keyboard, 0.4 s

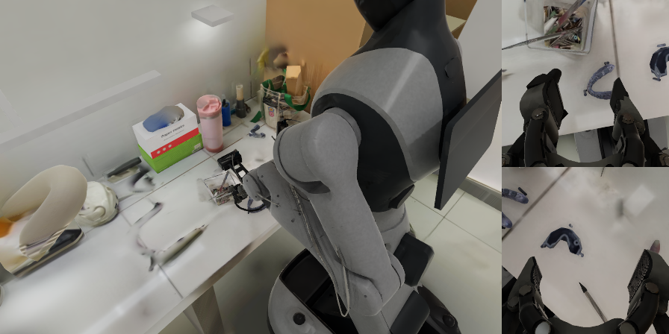R 118 788 772, -65 76 7, 7 -4 100, 106. L -28 783 612, -26 81 52, 83 -9 56, 51. Camera 893, 0 74 67, 100 0 0

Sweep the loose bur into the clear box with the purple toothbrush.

R> a9 f10 s21 k1 q3 l3 x1 L> d15 f12 s7 k1 l1 x1
